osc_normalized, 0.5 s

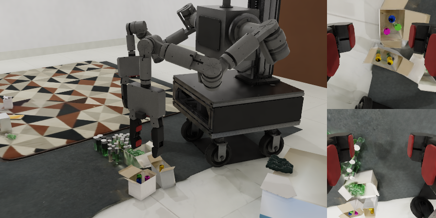R 389 -320 222, -2 22 -98, -100 -7 0, 106. L 521 302 237, 0 -3 -100, 45 -89 2, 106. Camera 941 1679 947, -32 -88 -34, -94 34 0

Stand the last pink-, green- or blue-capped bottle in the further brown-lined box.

done
